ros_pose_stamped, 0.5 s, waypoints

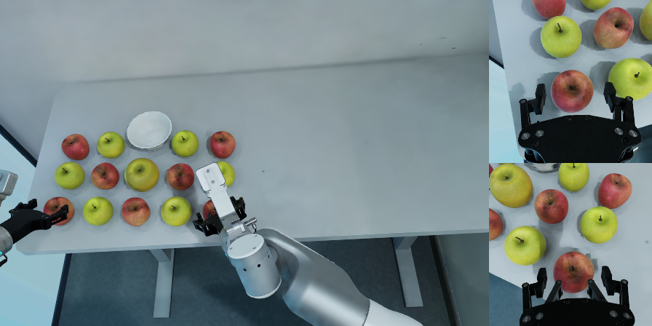R 530 120 76, 68 35 -65, 46 -89 0, 70. L 547 490 77, 75 -17 -64, -22 -98 1, 71. Camera 163 -6 874, 51 8 -85, 1 -100 -8
right_pose: {position: {x: 0.5303, y: 0.1200, z: 0.0756}, orientation: {x: -0.882, y: -0.213, z: -0.408, w: 0.097}}
right_gripper: {position: 0.0702}
left_pose: {position: {x: 0.5473, y: 0.4903, z: 0.0773}, orientation: {x: 0.900, y: -0.098, z: 0.422, w: 0.049}}
left_gripper: {position: 0.0706}

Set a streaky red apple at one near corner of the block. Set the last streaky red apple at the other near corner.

right_pose: {position: {x: 0.5110, y: 0.1110, z: 0.1456}, orientation: {x: -0.881, y: -0.214, z: -0.411, w: 0.100}}
right_gripper: {position: 0.0708}
left_pose: {position: {x: 0.5249, y: 0.4979, z: 0.1444}, orientation: {x: 0.902, y: -0.101, z: 0.418, w: 0.047}}
left_gripper: {position: 0.0712}
